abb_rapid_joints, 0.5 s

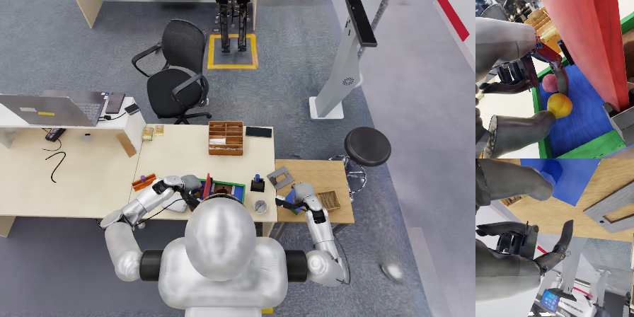R joints -1 -27 6 -100 64 28 -3, 398 -325 111, 16 -1 -99, 98 14 15, 37, tips 47 120 108, 42 167 117, 15 109 55, -1 115 59, -24 114 57. L joints -45 34 -62 -87 -37 -33 -13, 382 162 125, -9 -1 -100, -65 76 5, 26, tips 41 -121 89, 44 -145 128, 17 -105 64, 1 -110 63, -23 -110 63. Camera -118 -38 1402, 48 0 -88, 1 -100 0
T_ROB_R: MoveAbsJ [-1.3,-26.6,6.0,-100.4,63.9,27.6,-3.0], vmax, fine, tool0;
T_ROB_R: g_MoveTo 37.0;
T_ROB_R: Set_thumb [46.6,120.4,107.9];
T_ROB_R: Set_index [42.4,166.6,116.7];
T_ROB_R: Set_middle [15.3,109.0,54.7];
T_ROB_R: Set_ring [-0.7,115.4,59.2];
T_ROB_R: Set_little [-24.4,113.8,57.3];
T_ROB_L: MoveAbsJ [-45.1,34.4,-61.7,-87.3,-37.4,-33.0,-12.6], vmax, fine, tool0;
T_ROB_L: g_MoveTo 25.9;
T_ROB_L: Set_thumb [40.6,-121.4,88.9];
T_ROB_L: Set_index [43.7,-145.2,128.0];
T_ROB_L: Set_middle [16.8,-105.1,63.9];
T_ROB_L: Set_ring [1.1,-109.8,63.3];
T_ROB_L: Set_little [-22.5,-109.9,62.7];

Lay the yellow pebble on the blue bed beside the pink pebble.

T_ROB_R: g_MoveTo 41.8;
T_ROB_R: Set_thumb [46.5,120.9,107.5];
T_ROB_R: Set_index [42.3,165.9,116.7];
T_ROB_R: Set_little [-24.4,113.9,57.2];
T_ROB_L: MoveAbsJ [-44.6,34.4,-61.9,-86.8,-38.0,-32.1,-12.7], vmax, fine, tool0;
T_ROB_L: g_MoveTo 40.6;
T_ROB_L: Set_thumb [41.8,-119.3,93.3];
T_ROB_L: Set_index [44.2,-149.7,128.9];
T_ROB_L: Set_ring [1.1,-109.8,63.2];
T_ROB_L: Set_little [-22.5,-110.0,62.6];
